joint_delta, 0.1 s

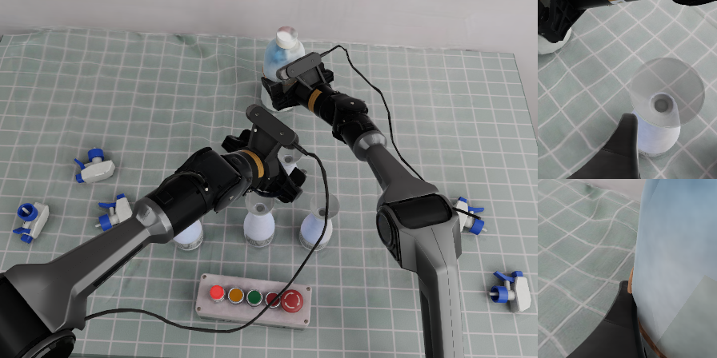R joints 14 142 -114 -83 -20 76, 626 -34 83, 74 57 -35, 59 -80 -5, 77. L joints -44 97 -79 5 31 -4, 361 -29 195, 54 -44 -72, -65 -76 -3, 69. Camera -2 3 861, 44 -2 -90, 2 -100 3

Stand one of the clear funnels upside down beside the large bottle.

R505498491525528469489 L510505503504487488501
